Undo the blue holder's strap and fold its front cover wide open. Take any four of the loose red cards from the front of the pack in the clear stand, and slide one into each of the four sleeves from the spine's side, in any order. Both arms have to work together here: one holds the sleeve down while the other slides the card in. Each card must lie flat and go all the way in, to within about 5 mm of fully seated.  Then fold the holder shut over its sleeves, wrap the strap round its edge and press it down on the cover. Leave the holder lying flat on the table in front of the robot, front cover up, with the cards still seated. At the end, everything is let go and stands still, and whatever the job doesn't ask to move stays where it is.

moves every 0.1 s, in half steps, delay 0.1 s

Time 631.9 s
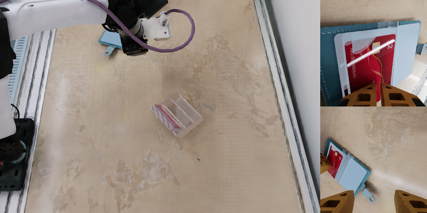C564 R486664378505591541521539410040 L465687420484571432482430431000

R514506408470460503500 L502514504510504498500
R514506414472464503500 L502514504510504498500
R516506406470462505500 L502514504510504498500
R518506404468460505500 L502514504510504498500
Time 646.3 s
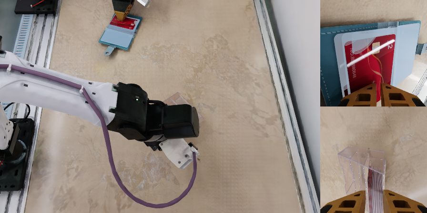C564 R511670313534588532430546446016 L465687420484571432482430431000

R508494498 L502514504510504498500
R508494498 L502514504510504498500
R506496498 L502514504510504498500
R506496498 L502514504510504498500
R506496498 L502514504510504498500
R506496498 L502514504510504498500
R506496498 L502514504510504498500
R506496498 L502514504510504498500
R506496498 L502514504510504498500
R506496500 L502514504510504498500
R504496500 L502514504510504498500
L502514504510504498500
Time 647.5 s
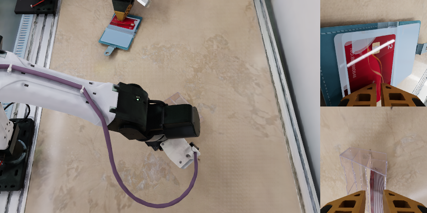C564 R511670313535588532430547446016 L465687420484571432482430431000

L502514504510504498500
L502514504510504498500
R512502498500498496495 L502514504510504498500
R524504498502498494495 L502514504510504498500
R520514500500500496500 L502514504510504498500
R512518504500500500500 L502514504510504498500
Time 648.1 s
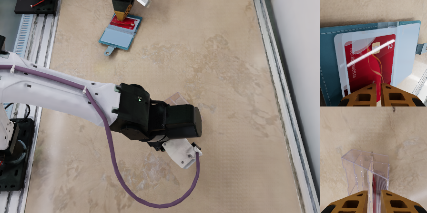C564 R513670313536588532431548446011 L465687420484571432482430431000

R502520506 L502514504510504498500
R500516504 L502514504510504498500
R500518504 L502514504510504498500
R500522506498502502500 L502514504510504498500
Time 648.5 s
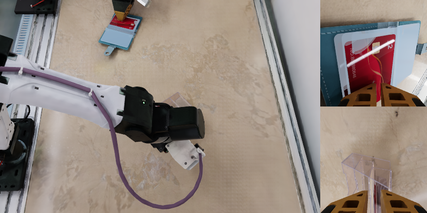C564 R515672313537587532431549446011 L465687420484571432482430431000

R498524506 L502514504510504498500
R494522506 L502514504510504498500
R490518506 L502514504510504498500
R488512506500498506500 L502514504510504498500
